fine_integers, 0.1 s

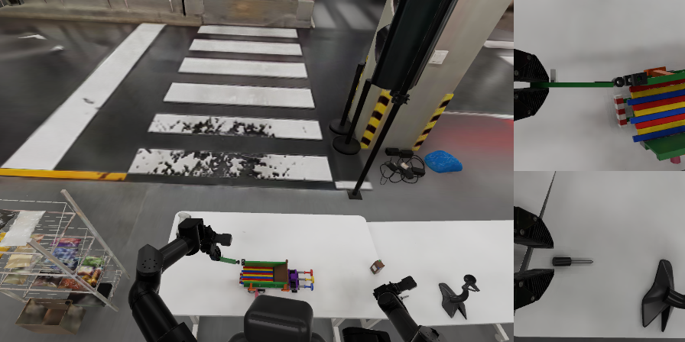R 345 -685 24, 17 -60 -78, -96 -27 0, 25. L 511 223 123, -5 -25 -97, -98 20 0, 6. Camera -95 78 1398, 69 -4 -72, -2 -100 3
34465,-68517,2386,20978,-15921,7387,2506,51055,22289,12260,18540,-22727,2408,610

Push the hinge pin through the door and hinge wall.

34541,-68589,2101,21010,-15918,7376,2512,51056,22274,12263,18540,-22726,2410,0
